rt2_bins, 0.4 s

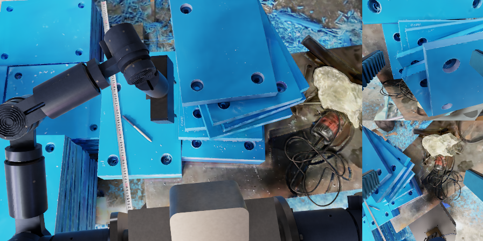R 183 -502 620, 57 -1 -82, -53 -77 -36, 92. L 390 39 396, 18 -19 -97, 98 -7 19, 92. Camera 45 33 1269, 30 -1 -95, -8 -100 -1

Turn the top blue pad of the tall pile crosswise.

0 128 128 128 128 128 128 1 121 89 105 122 134 155 1
